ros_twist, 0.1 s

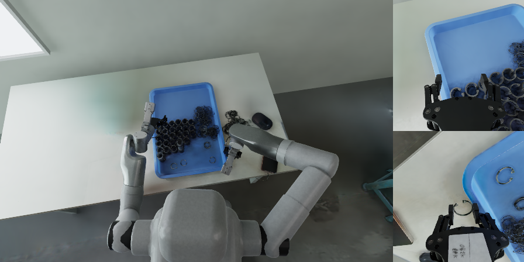R 379 -165 58, -1 0 -100, 33 94 -1, 34. L 563 225 118, 80 -12 -59, -14 -99 1, 70. Camera 24 -5 1199, 39 2 -92, 3 -100 -1

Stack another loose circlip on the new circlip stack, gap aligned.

right_twist: {linear: {x: 0.059, y: 0.104, z: -0.002}, angular: {x: -0.01, y: -0.01, z: 0.71}}
right_gripper: {position: 0.028}
left_twist: {linear: {x: 0.000, y: 0.000, z: 0.000}, angular: {x: 0.00, y: 0.00, z: 0.00}}
left_gripper: {position: 0.070}
